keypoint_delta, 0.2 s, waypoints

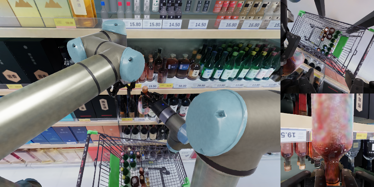R 31 458 526, -55 1 84, -84 0 -55, 26. L -80 416 449, 1 100 0, -86 1 -51, 63. Camera 1871, 1 66 75, 100 -1 0

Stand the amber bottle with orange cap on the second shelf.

R532484505492498493534498523 L490569478496500512501501480
